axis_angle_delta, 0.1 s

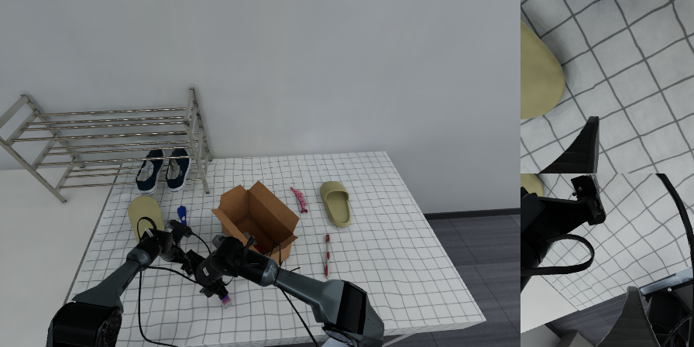R 178 146 219, 8 46 -88, -63 -66 -40, 46. L 312 260 85, 23 5 -97, -44 -88 -15, 99. Camera -73 -9 926, 67 -3 -74, -4 -100 1

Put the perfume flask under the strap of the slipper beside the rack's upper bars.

right position: -1.1 -0.2 -3.3; rotation: -0.48 0.68 -0.56 8.3; gripper: 4.6
left position: 1.3 1.6 0.1; rotation: -0.16 -0.22 0.96 8.7; gripper: 9.9
